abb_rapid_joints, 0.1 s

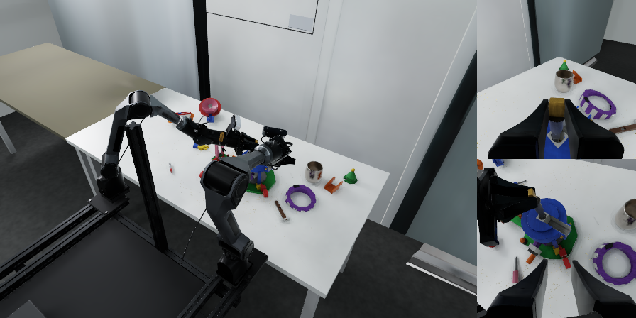R joints 1 75 -51 37 44 -45, 322 -206 219, 51 39 -76, 45 -88 -15, 26. L joints -39 113 -66 19 -32 -13, 414 -85 184, 64 -72 -27, -75 -66 1, 18. Camera -458 -636 948, 63 45 -63, 59 -81 1
T_ROB_R: MoveAbsJ [0.5,75.2,-51.2,37.5,44.4,-45.4], vmax, fine, tool0;
T_ROB_R: g_MoveTo 26.4;
T_ROB_L: MoveAbsJ [-39.1,113.2,-66.0,19.0,-31.7,-13.0], vmax, fine, tool0;
T_ROB_L: g_MoveTo 18.4;

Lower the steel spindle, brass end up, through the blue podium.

T_ROB_L: MoveAbsJ [-39.7,114.8,-65.5,17.2,-33.5,-11.2], vmax, fine, tool0;
T_ROB_L: g_MoveTo 3.8;
